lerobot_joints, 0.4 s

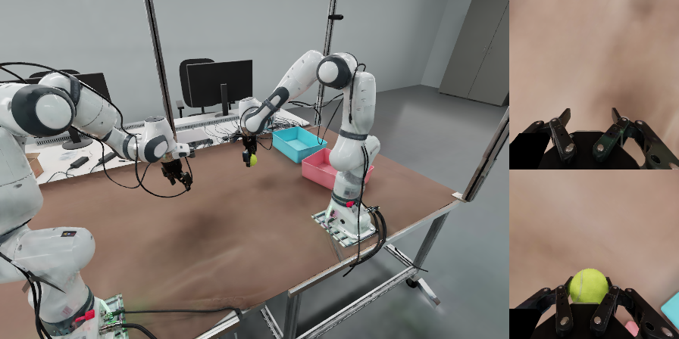R joints 10 8 16 -131 -8 138 -8, 467 -299 127, -1 -5 -100, 65 -76 3, 67. L joints -17 10 -29 -131 3 149 11, 388 101 148, 10 -17 -98, -86 -52 0, 85. Camera -600 267 822, 75 -41 -52, -48 -88 0
{"right_j1.pos": 10.3, "right_j2.pos": 7.8, "right_j3.pos": 15.9, "right_j4.pos": -131.5, "right_j5.pos": -7.8, "right_j6.pos": 138.1, "right_j7.pos": -7.9, "right_grip.pos": 78, "left_j1.pos": -17.0, "left_j2.pos": 9.5, "left_j3.pos": -29.3, "left_j4.pos": -131.2, "left_j5.pos": 2.6, "left_j6.pos": 149.4, "left_j7.pos": 10.6, "left_grip.pos": 100}

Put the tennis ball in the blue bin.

{"right_j1.pos": 5.1, "right_j2.pos": 2.8, "right_j3.pos": 12.9, "right_j4.pos": -132.6, "right_j5.pos": -2.1, "right_j6.pos": 136.3, "right_j7.pos": -20.9, "right_grip.pos": 31, "left_j1.pos": -17.0, "left_j2.pos": 9.5, "left_j3.pos": -29.3, "left_j4.pos": -131.2, "left_j5.pos": 2.6, "left_j6.pos": 149.4, "left_j7.pos": 10.6, "left_grip.pos": 100}
